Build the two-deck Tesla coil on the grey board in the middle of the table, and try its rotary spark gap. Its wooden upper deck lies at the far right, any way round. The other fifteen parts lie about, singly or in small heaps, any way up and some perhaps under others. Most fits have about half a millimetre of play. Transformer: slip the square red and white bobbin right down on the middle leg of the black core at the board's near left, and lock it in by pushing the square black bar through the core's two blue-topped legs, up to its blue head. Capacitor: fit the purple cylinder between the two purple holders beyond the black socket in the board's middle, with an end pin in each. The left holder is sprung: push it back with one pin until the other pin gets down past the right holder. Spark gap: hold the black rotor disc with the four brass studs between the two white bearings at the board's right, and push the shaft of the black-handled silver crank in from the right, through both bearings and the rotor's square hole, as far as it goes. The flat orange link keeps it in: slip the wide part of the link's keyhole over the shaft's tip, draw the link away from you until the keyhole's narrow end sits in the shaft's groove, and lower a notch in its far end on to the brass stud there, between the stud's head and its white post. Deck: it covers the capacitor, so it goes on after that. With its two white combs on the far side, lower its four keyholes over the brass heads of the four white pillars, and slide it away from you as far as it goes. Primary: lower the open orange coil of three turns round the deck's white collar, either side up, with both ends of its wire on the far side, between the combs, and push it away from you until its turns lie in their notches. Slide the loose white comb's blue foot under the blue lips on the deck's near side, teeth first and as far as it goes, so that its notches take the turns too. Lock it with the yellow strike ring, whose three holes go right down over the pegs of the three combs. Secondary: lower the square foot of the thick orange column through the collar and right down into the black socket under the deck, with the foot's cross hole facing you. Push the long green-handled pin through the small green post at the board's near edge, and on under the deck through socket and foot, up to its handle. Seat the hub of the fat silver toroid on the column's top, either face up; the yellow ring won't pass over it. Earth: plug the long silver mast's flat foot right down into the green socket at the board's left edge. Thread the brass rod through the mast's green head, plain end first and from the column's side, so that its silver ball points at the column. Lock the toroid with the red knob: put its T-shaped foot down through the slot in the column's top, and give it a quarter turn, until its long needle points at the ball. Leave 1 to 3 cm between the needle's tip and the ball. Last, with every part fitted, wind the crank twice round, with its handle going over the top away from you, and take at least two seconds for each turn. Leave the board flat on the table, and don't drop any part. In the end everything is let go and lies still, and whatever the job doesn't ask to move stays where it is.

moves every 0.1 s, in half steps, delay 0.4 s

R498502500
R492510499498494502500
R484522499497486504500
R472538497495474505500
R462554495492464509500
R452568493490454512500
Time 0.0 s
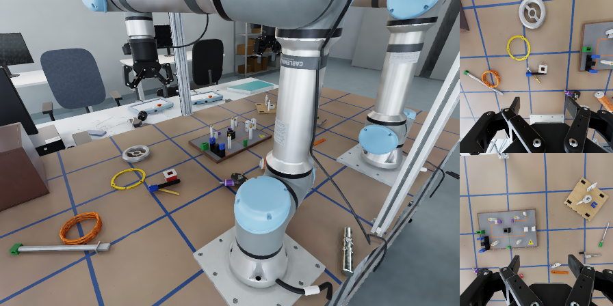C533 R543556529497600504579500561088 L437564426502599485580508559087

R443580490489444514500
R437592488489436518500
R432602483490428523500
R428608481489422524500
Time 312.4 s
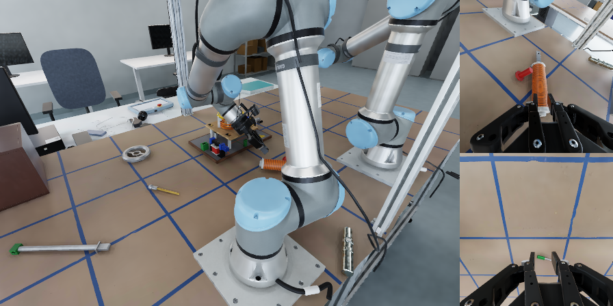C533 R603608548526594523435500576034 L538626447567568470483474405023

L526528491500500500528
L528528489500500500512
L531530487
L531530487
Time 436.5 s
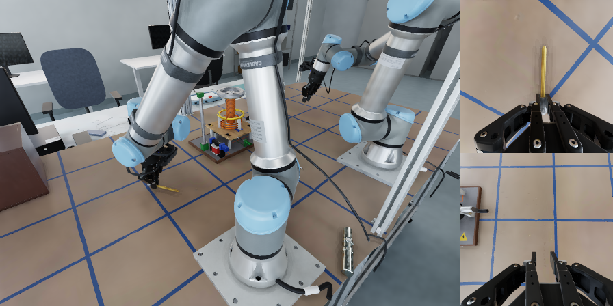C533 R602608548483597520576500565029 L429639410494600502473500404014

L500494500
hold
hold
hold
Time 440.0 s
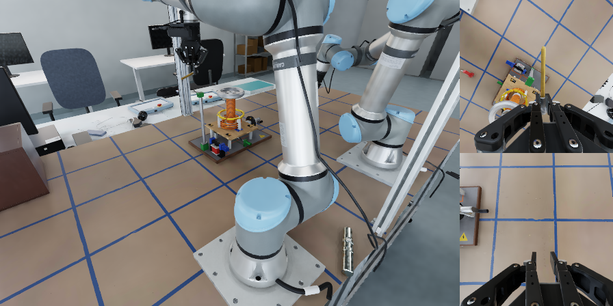C533 R602608548483597520576500565029 L463556484499600500405499531013

L610556565500560498490
L663580585498584498490
L689590589498596498490
L671580576498586498490
L625558551498562500490
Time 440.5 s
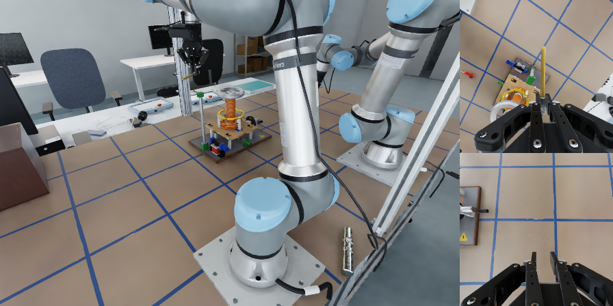C533 R602608548483597520576500565029 L467558486499600500407499538013

L578536530500538500490
L542520516500520500490
L519510508500508500490
L508506503
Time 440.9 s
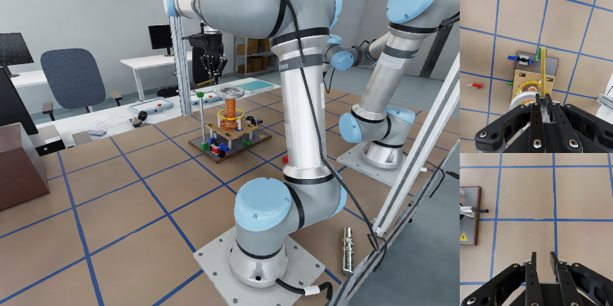C533 R602608548483597520576500565029 L487568496500600500428500569013

L504502501
hold
hold
hold
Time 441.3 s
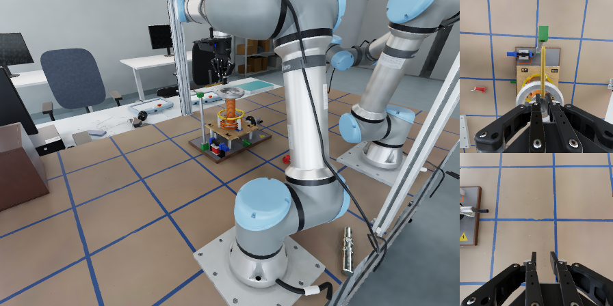C533 R602608548483597520576500565029 L492570498500600500433500575014

hold
R496500499
R483498495503498496500
R463498489507496493500
R437496480512496488500
R410492471519494485500
R382486458526494482500
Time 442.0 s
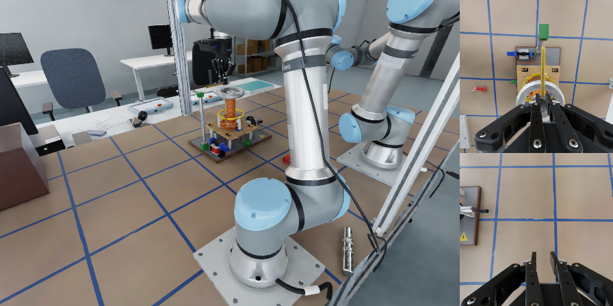C533 R602608548483597520576500565029 L493570498500600500434500575014

R356478443531492483500
R332468427539492487500
R316458405546492492500
R304448383551492501500
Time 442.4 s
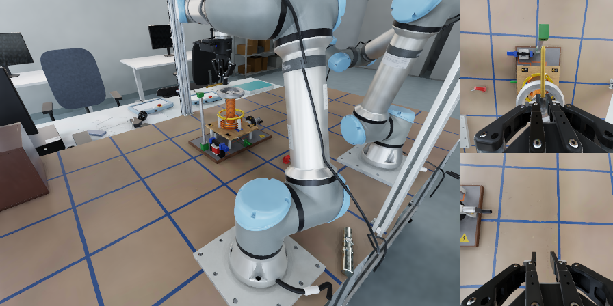C533 R594608545488596524574492567029 L493570498500600500433500575014

R298438357553492510500
R344448384541494511500
R350442365541494520500
R357436350540494528500
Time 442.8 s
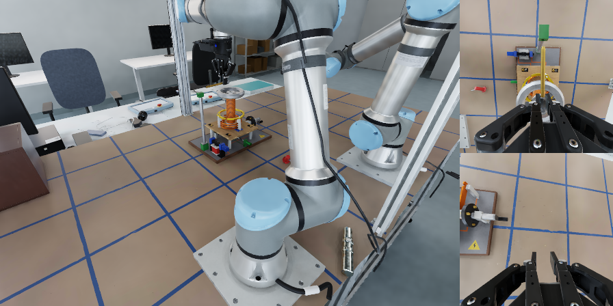C533 R574604536493592540571477567029 L493570498500600500433500575014

R357428325539494533500
R364424310538494539500
R381424307533494541500
R403432320527494540500
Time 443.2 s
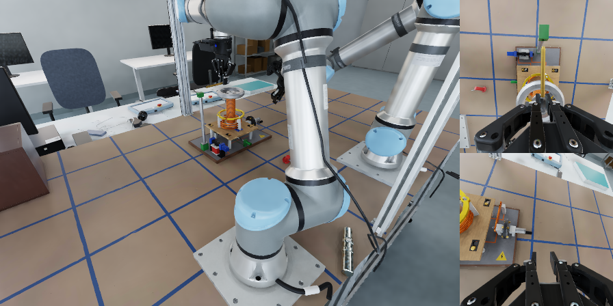C533 R554597521486582556571469563029 L493570498500600500433500575014

R427442344520494536500
R451456381513494527500
R472472422509496520500
R484482454504498511500
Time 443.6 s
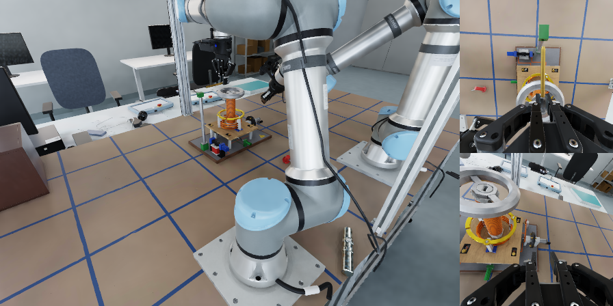C533 R538589499473569567574470560029 L493570498500600500433500575014

R492490476503500507500
R496496489
R497498495
hold
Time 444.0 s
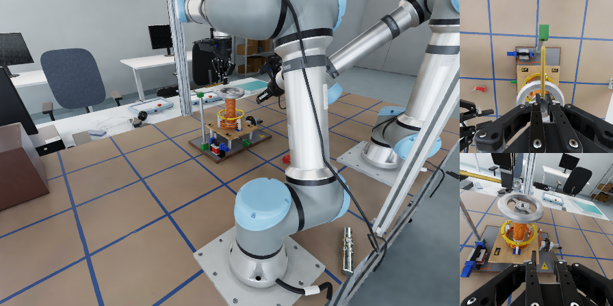C533 R532584485465562570576475561029 L493570498500600500433500575014

hold
R475494491501498506500
R417482466505496519500
R348472430510494536500
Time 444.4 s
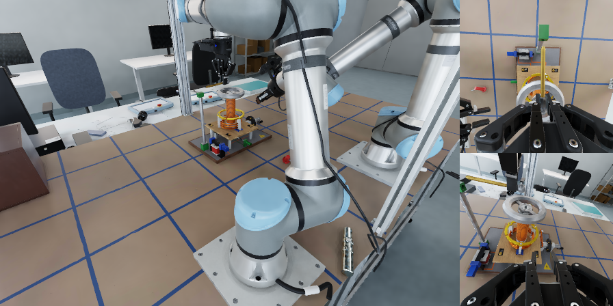C533 R532583484464561570576476560029 L493570498500600500433500575014

R297472388511492553500
R285480361511492561500
R334490382507492548500
R374500398505494540500
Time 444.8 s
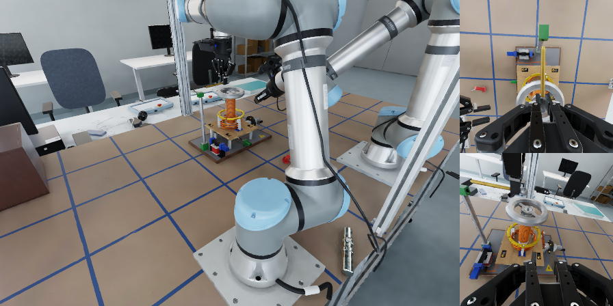C533 R526582482460559571577478561029 L493570498500600500433500575014

R425504433502496525500
R457504460501498514500
R477502480501498506500
R490502490
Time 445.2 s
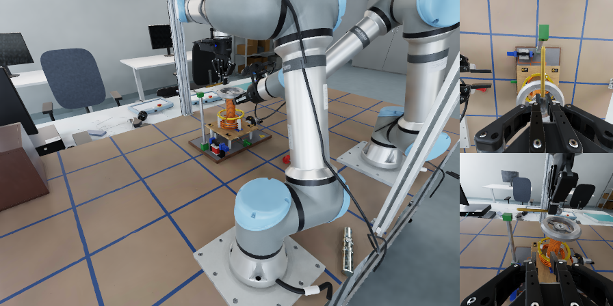C533 R503579467446545572578493563029 L493570498500600500433500575014

R496500497
hold
hold
hold
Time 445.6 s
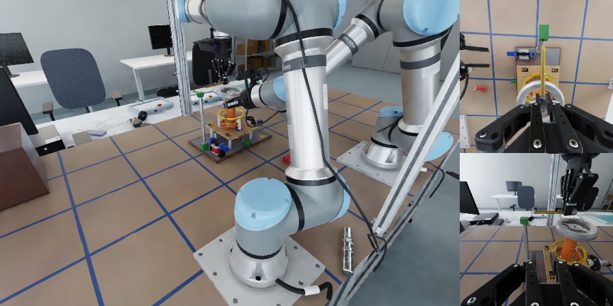C533 R497580462443541571577498563029 L493570498500600500433500575014

L500512500
L500520500500502500490
L500528500
L498532498
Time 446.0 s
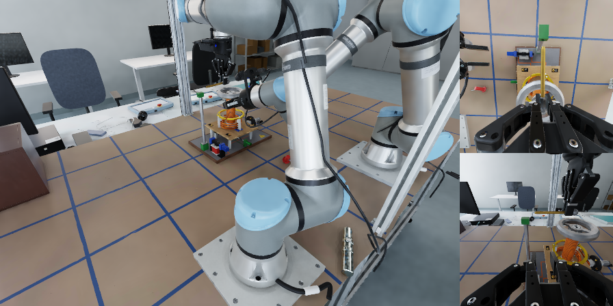C533 R497580462443541571577497564029 L493570498500600500433500575014

L499532496498504502490
L497530495
L493524493
L490520490
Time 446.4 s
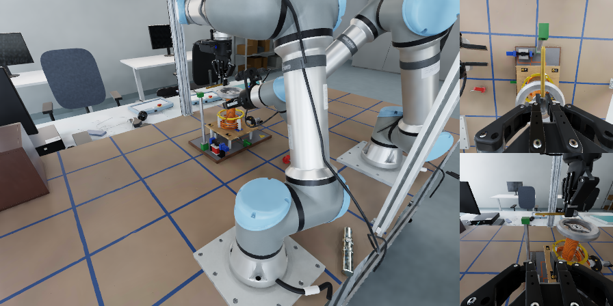C533 R497580462443541571577497564029 L493572498500600500434500575014

L490514490
L488508490
L488502490
L488500490
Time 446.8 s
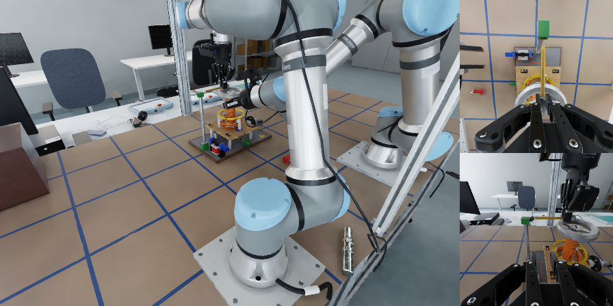C533 R497580462443541571577497564029 L492575498499600499435500576014

L488498490
L491498492
L491498492
L491498492
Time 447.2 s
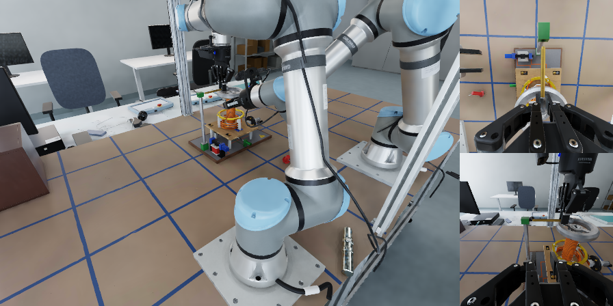C533 R497580462443541571577497564029 L491577497499600499435501576014

L493498493
L491498492
L491498492
L493498493
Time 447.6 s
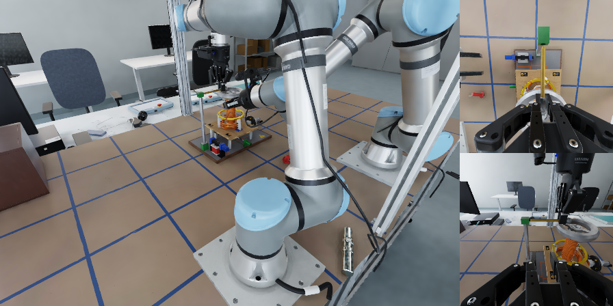C533 R497580462443541571577497564029 L490577496499600499435500576014

L493498493
L493498493
L493498493
L493498495
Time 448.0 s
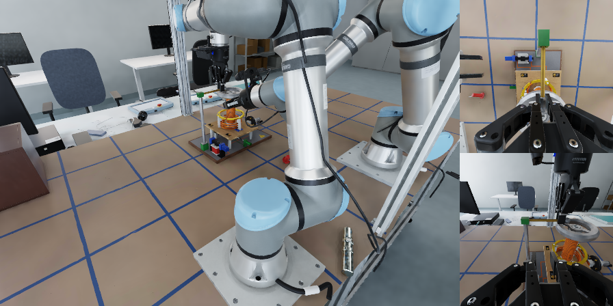C533 R497580462443541571577497564029 L489577495499600499435500576014

L493498495
L493500495
L493500495
L495498495
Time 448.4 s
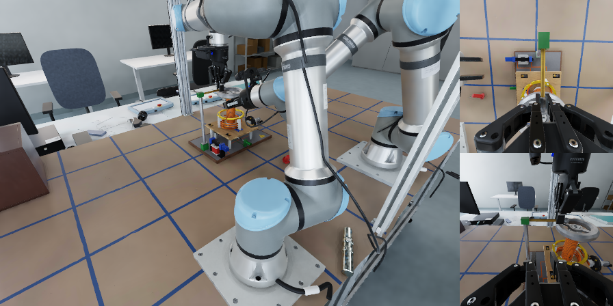C533 R497579462443541571577497564029 L489577495499600499435500576014

L495498495
L493498495
L493498493
L495498495
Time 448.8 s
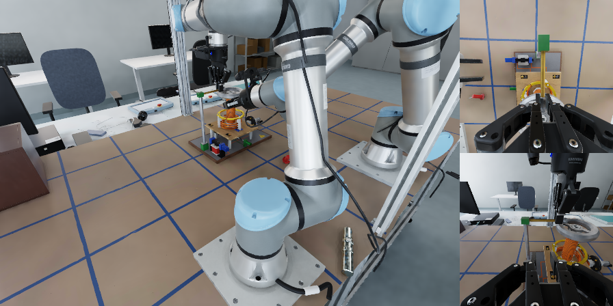C533 R497579462443541571577497564029 L488577494499600499435500576014

L497498495
hold
hold
hold
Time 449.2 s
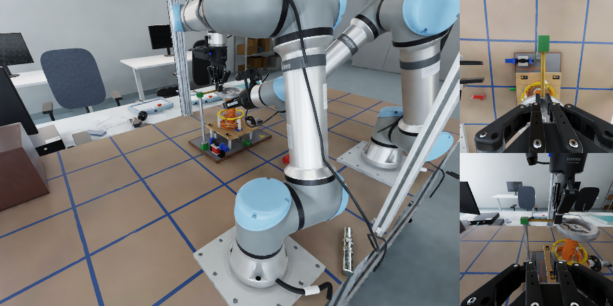C533 R497579462443541571577497564029 L487577494499600499435500576014

L498498500502498498490
L498496500505498497490
L496496499
L496496497
L494498497
L495500495
L491500492
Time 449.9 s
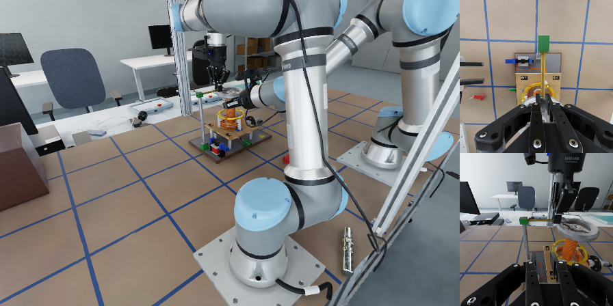C533 R497580462443541571577497564029 L487576493500600500434500576014

L490500490
L488500488
L486500487
L486502489
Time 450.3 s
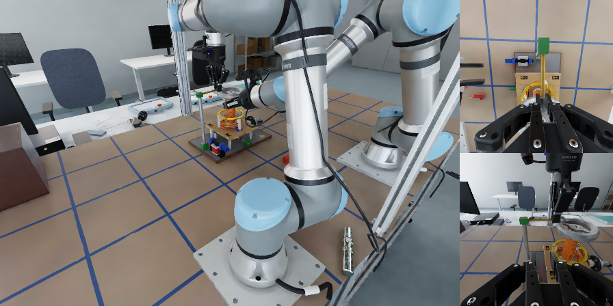C533 R497580462443541571577497564029 L486576493501600501434500575014

L488502490
L488502490
L490502490
L491500492
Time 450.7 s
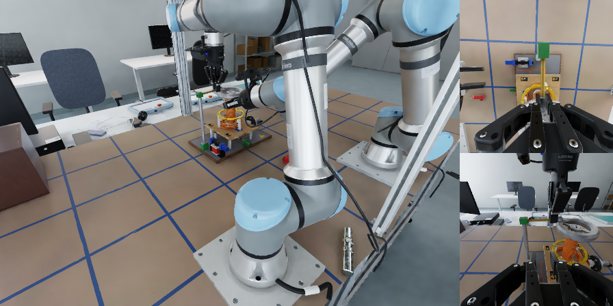C533 R497580462443541571577497564029 L485576491501600501434500575014

L491500492
L493500495
L493500495
L495502495
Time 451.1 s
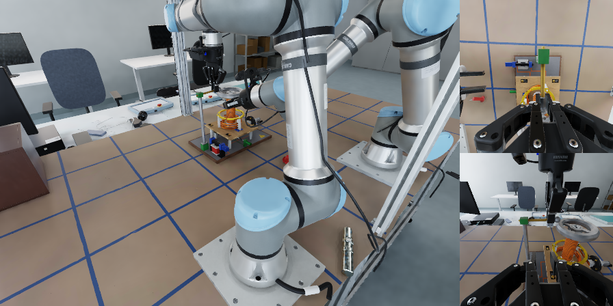C533 R497580462443541571577497564029 L483576490501600501434500575014

L495502495
L495502495
L495502495
L495500495
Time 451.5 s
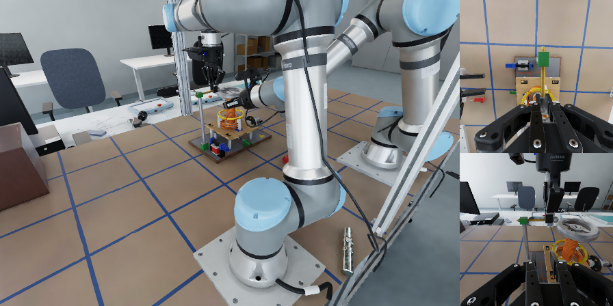C533 R497580462443541571577497564029 L482576489501600501434500575014

L495500495
L495500495
L495500495
L495502495
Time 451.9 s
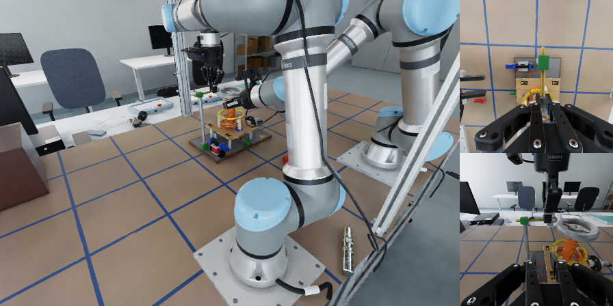C533 R497580462443541571577497564029 L481576489501600501434500575014

L495502495
L496502497
hold
hold
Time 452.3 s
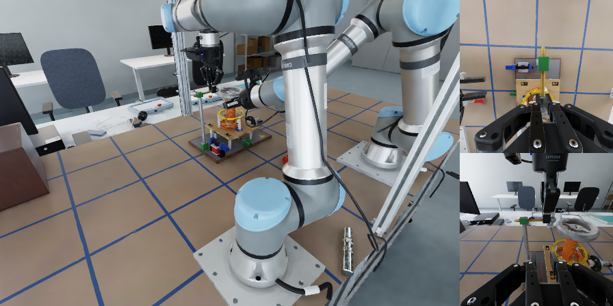C533 R497580462443541571577497564029 L481576488501600501434500575014

hold
hold
hold
L498502500
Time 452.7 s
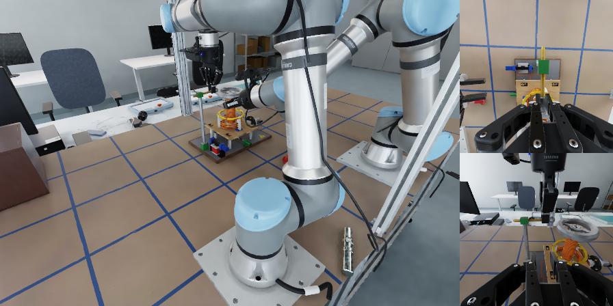C533 R497580462443541571577497564029 L480576488501600501434500575014

L496502499498500502490
L493502495
L489502492
L486502489
L486500487
L486500487
L488500488
L488500490
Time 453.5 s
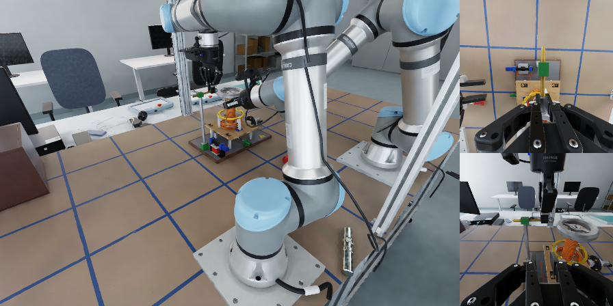C533 R497580462443541571577497564029 L479576487500600500434500575014

L490500490
L489500492
L491498492
L491500492
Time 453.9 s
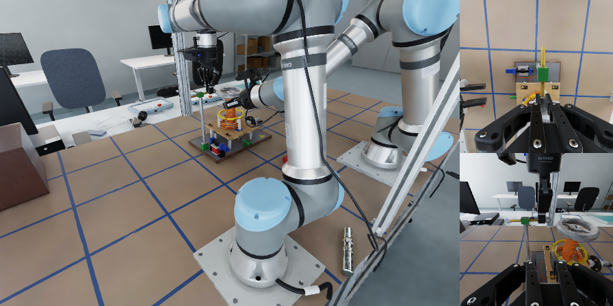C533 R497580462443541571577497564029 L478576486500600500434500575014

L493500493
L493500493
L493500493
L493500495
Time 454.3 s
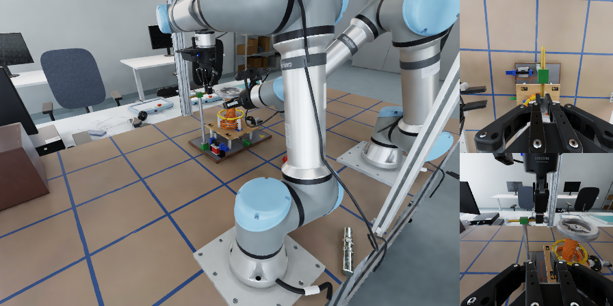C533 R497580462443541571577497564029 L477576485500600500434500575014

L493500495
L493498495
L495498495
L495498495
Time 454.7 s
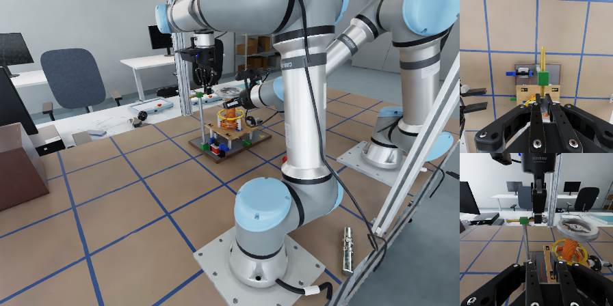C533 R497580462443541571577497564029 L476576484500600500434500575014

L495498495
L495500495
L495500495
L497500495
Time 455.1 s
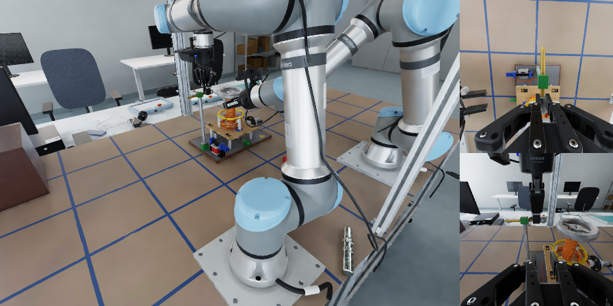C533 R497580462443541571577497564029 L475576483500600500434500575014

hold
hold
hold
hold
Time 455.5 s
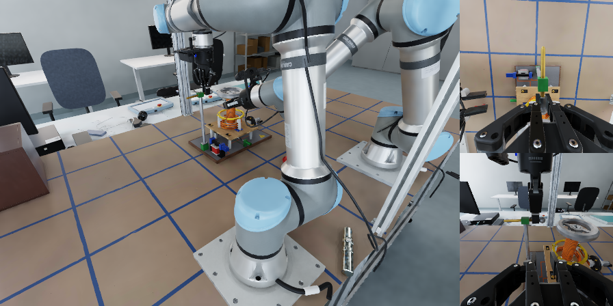C533 R497580462443541571577497564029 L474577483500600500434500575014

hold
L500500500500500500514
L500500500500500500513
L500500500500500500513
L500500500500500500513
L500500500500500500511
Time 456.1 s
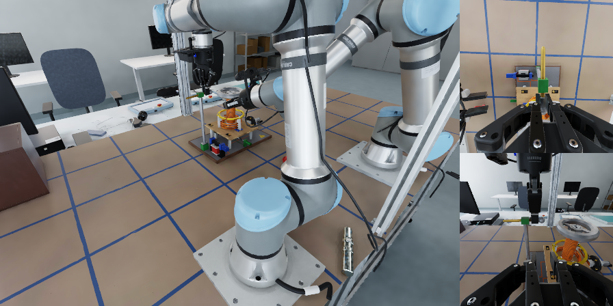C533 R497580462443541571577497564029 L474576483500600500434500575014

hold
hold
hold
hold
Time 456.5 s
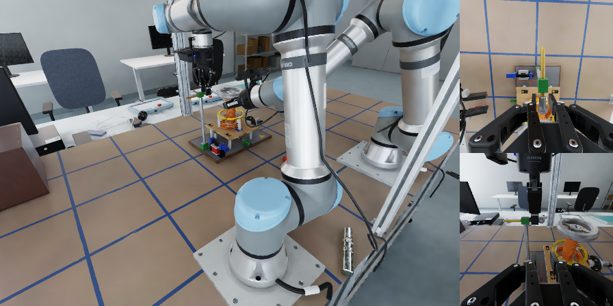C533 R497580462443541571577497564029 L474576483500600500434500575027

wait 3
L500488500
L500476500
L500464500
L500458502
L500454502
L502452500
L502450500
L502448500
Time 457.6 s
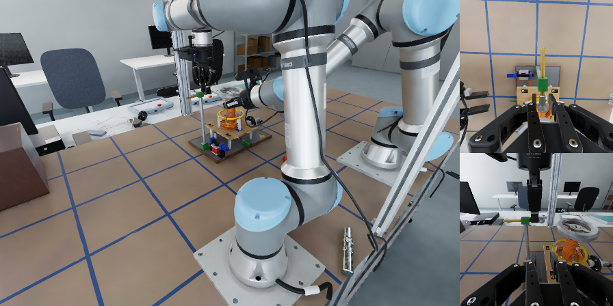C533 R497580462443541571577497564029 L474574483500600500434500575027

L502448500
L502448500
L502450500
L502450500
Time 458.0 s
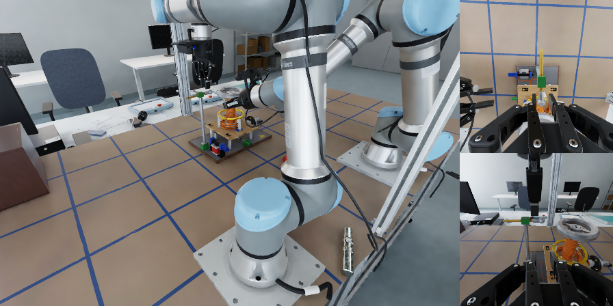C533 R497580462443541571577497564029 L474568483500600500434500575027

L502450500
L502450500
L502450500
L502452502
